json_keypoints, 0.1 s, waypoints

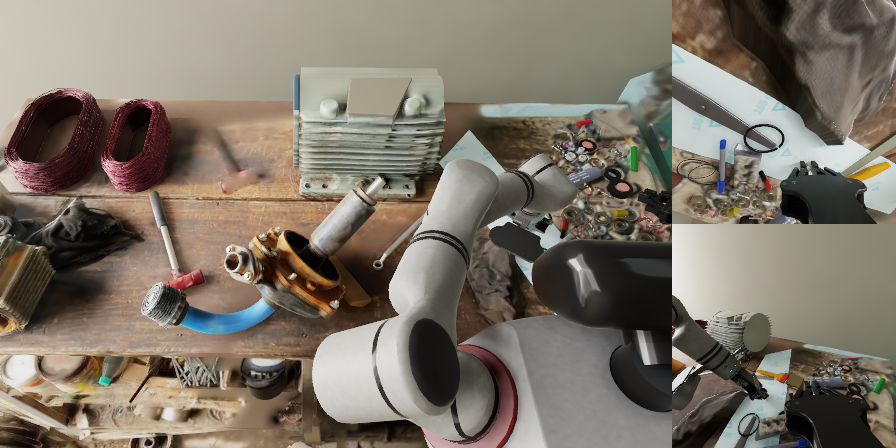R 422 -296 172, 81 47 -35, 51 -86 0, 8. L 478 -134 15, 41 -32 -85, 61 79 0, 11. Camera -135 280 780, 62 1 -78, 1 -100 0
{"right": {"points": [325.4, -353.1, 213.9, 415.2, -284.1, 171.7, 429.5, -308.4, 171.7]}, "left": {"points": [428.4, -96.4, 117.7, 487.5, -122.0, 15.2, 468.4, -146.8, 15.2]}}

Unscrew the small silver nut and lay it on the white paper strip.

{"right": {"points": [325.3, -352.9, 213.8, 405.1, -266.9, 171.7, 439.4, -325.5, 171.8]}, "left": {"points": [428.2, -96.4, 117.8, 495.6, -110.6, 15.1, 459.2, -158.2, 15.3]}}
